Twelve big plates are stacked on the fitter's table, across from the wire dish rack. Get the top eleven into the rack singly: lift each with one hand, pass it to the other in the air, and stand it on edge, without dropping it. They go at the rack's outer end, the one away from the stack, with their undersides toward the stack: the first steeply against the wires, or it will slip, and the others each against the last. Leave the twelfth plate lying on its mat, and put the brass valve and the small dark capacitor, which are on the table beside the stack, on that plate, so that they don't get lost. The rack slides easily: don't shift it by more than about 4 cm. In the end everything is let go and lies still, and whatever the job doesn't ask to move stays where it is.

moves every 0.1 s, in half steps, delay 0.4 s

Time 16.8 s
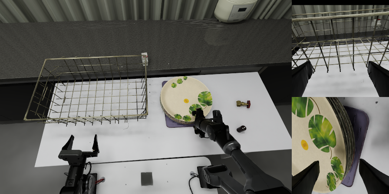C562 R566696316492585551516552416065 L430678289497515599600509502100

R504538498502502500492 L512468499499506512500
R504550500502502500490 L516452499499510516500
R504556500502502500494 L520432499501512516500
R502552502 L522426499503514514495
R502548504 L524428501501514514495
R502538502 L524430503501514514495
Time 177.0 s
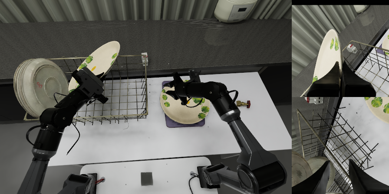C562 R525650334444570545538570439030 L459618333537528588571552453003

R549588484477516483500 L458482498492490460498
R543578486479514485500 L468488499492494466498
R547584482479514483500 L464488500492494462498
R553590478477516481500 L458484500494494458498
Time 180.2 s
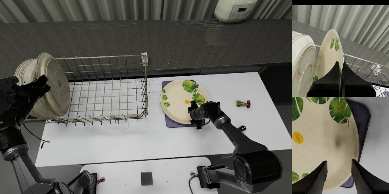C562 R563701321494597523516524404039 L400624333503525597594466506003

R522538465480498489500 L514506507501510482498
R517530471482498491500 L514506507501510482498
R511518478488498495500 L514502505503510484498
R507510486492500498500 L518498503503508486498
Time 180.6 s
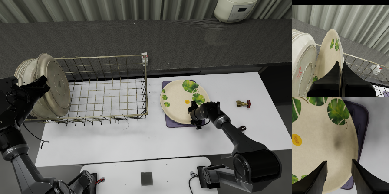C562 R564702320495598522515522404039 L400625333503526597593465506003

R502504490 L518496503502506490498
R500502494 L512498501502504494498
L508498500
L506500500
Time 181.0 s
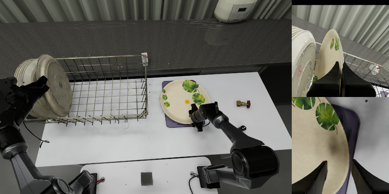C562 R566706317498599516516516403039 L400626334506525597591460505003

hold
hold
hold
hold
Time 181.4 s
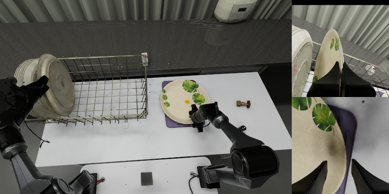C562 R566706317499599515517515402039 L401625334508524597590457503003

hold
R500516496498500500500 L476512505496512506498
R500532490 L450524508492522510498
R500532492498500500500 L446524507492520510498
R500534504 L446522505492520508498
R497534512 L450520504492522504498
R497532512 L470524501496520502498
R500530504502500500500 L486530495498514502498
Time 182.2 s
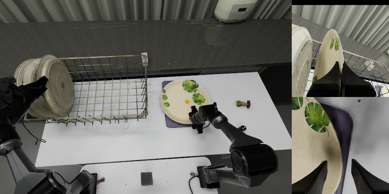C562 R566710314499599512516512402039 L395630335516529595591458497003

R503534478 L490516496500506504514
R508540456 L486506497502502504509
R511536436500498500500 L478506497500498502505
R512534422500498500500 L474506495
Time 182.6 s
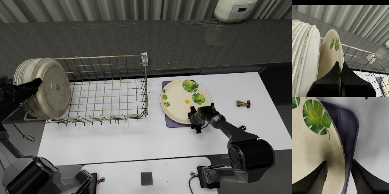C562 R566712317499599516516516403039 L389634336524532592590458491003

R514532409502498500500 L470504495498496500500
R517530399502498500500 L466502494498494500500
R517534401506498500500 L466498494498494502500
R514540407510498500500 L468494493498494504500
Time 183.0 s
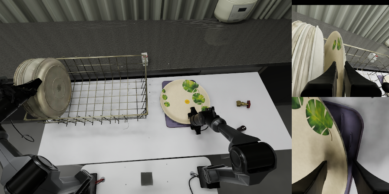C562 R566713317497596528516528405040 L387634336524531592591460490012

R512540424514498503500 L472492493496494502500
R509538440518498503500 L474494493494494502500
R508538452520498503483 L476480493494494504500
R508536460520498503483 L476466493494492506500
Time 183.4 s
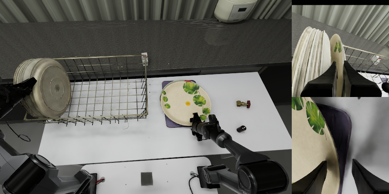C562 R567711312494589546515546413041 L382632336520530593592463492012

R505522472514498503476 L480446491494488504505
R503508484510500500483 L486432491494484500505
R502502492506500500492 L488428491494482498500
R505504488500500498495 L518450493496492508500
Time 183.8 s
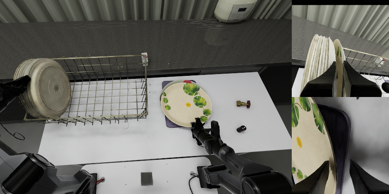C562 R567710311490574566513567427026 L378627336516531594594466495012

R503502488498500498495 L550472496497502520500
R503506486 L548492498497506522500
R503504488496500498492 L556494499499508528507
R503504488496498498493 L558496499499508532507
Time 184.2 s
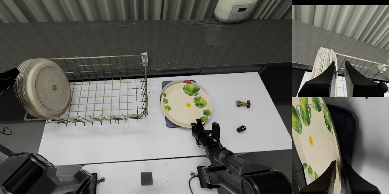C562 R567708312489568572512573433008 L377615336508532594595467502016

R503504488494498498493 L542500500499504526500
R502490490500498498493 L546500498501504528500
R500476492506498498493 L552502500501506530500
R500478494506498498493 L538504502501504526500
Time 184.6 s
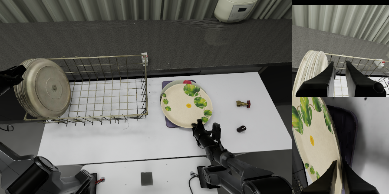C562 R567707311489568572511573433007 L389612336513533593598480493022

R501462514512502501494 L532506499501502524506
R503446532516506505495 L528508499501500524506
R502428546520510509496 L534508502501502526500
R500436544520508509496 L518508503501500520500
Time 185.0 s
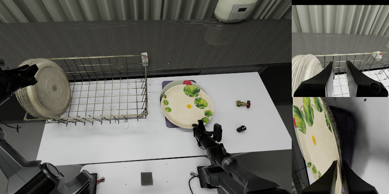C562 R567704310489567574511575434005 L401610335517534593599494484023

R498424548522508511497 L518510503501500520500
R498410552526508511498 L522512501501500522500
R497390562531510513498 L530512501501502526500
R497400558531508513498 L514510503501498522500
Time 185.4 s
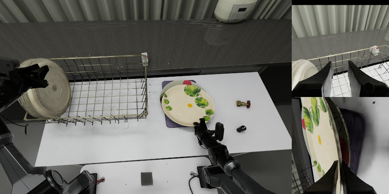C562 R568698313490564576507577437003 L410610335519535592597506478028

R493382562537506514498 L514510503503498522506
R489364566543504514498 L518514503503500522506
R487348569545504514498 L526514503505502526500
R489370562543502512498 L510512506503498520500
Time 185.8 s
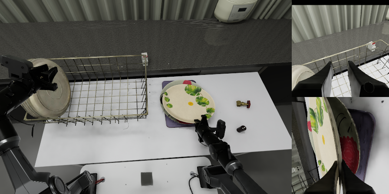C562 R568693314490564576501577436002 L418610333522536591594516471028

R492394552538502508498 L492510510503492514500
R486386549538498510498 L496510508503494514500
R478364553539496512498 L510512506505498520500
R471340559543494514498 L522514505505502526500
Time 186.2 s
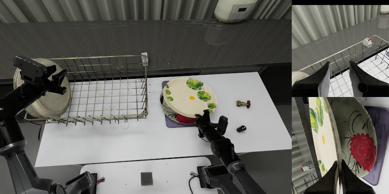C562 R567683319490559580497581441002 L426611332525537590590526465033

R476358553543496512498 L508512508505498520500
R484384545540496510498 L489510512503492514500
R476382543538492508498 L495510512505494516506
R466362546538488508498 L510512508507498522506
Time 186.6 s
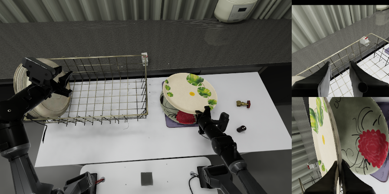C562 R565677322487556582495582443002 L432611331527537589586533460033

R458344552540484508498 L520514507509502526500
R470364549540490508498 L504510510507498520500
R484390541536496506498 L487506513505492514500
R478394541532494505498 L495508514507494516500
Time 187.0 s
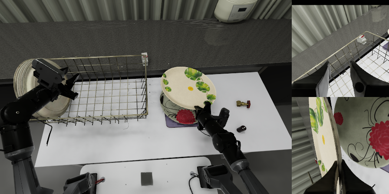C562 R561670324482553583494583445002 L437612330529538588581539457038

R464380546530488505498 L510510510509498520500
R450364550532484505498 L520512509511502525500
R464376544534490506498 L505508512509498520500
R460384544530488505498 L505508514511498521507
